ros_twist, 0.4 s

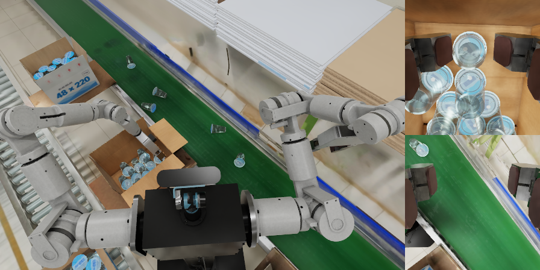R 260 -511 439, 30 -1 -95, -3 -100 0, 101. L 475 193 114, 14 -17 -98, -78 -62 0, 47. Camera -196 -26 1313, 54 -2 -84, -7 -100 -2

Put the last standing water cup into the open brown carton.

right_twist: {linear: {x: 0.000, y: 0.000, z: 0.000}, angular: {x: 0.00, y: 0.00, z: 0.00}}
right_gripper: {position: 0.101}
left_twist: {linear: {x: 0.007, y: -0.004, z: 0.004}, angular: {x: 0.01, y: -0.03, z: 0.01}}
left_gripper: {position: 0.077}
